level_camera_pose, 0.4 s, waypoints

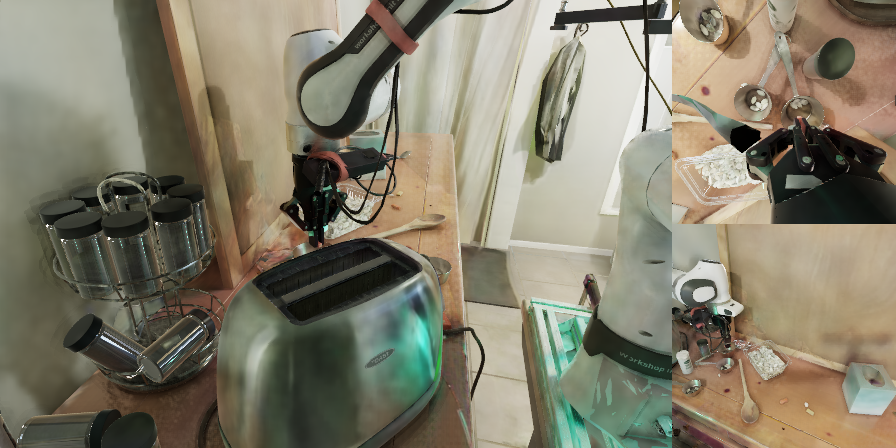R -41 340 650, 0 100 0, -81 0 -59, 9. Camera 405, -1 43 90, 100 2 0
R490585412500600500419500441009

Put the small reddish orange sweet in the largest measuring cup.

R488592412501600500418500443000
